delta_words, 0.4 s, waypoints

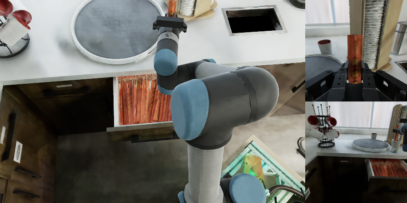R 72 721 733, 11 24 96, 99 0 -12, 20. Camera 918, 0 90 45, 100 0 0

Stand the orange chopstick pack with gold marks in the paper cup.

R right 1 down 20 away 1 tipnear 1 close 20
